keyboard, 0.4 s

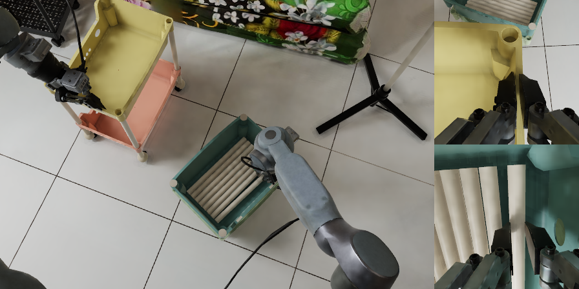R 137 1249 332, 0 100 0, 70 0 -72, 15. L -282 955 428, 57 78 -24, -39 0 -92, 5. Camera 1334, 0 94 33, 100 0 0

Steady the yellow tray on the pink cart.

R> a1 r52 s1 i1 l1 x15 L> x5
